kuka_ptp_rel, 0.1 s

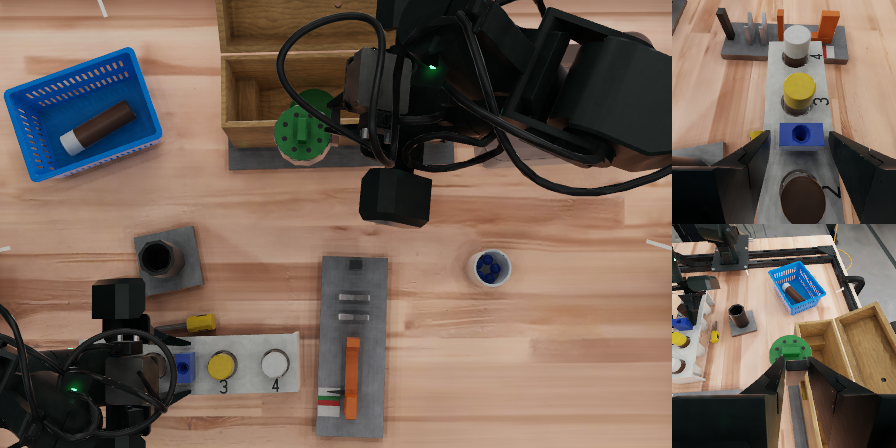R joints -24 100 90 -34 -15 -13, 159 -1 242, 7 72 -69, 100 -9 0, 16. L joints -22 68 27 -9 -16 -17, -67 169 77, 2 -67 -74, -100 -2 -1, 45. Camera 2 1 858, 11 0 -99, 0 -100 0

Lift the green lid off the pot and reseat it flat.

R: PTP_REL {A1 3.63, A2 -1.08, A3 -6.15, A4 5.61, A5 3.24, A6 3.10}
R: GRIP(0.0)
L: GRIP(46.3)
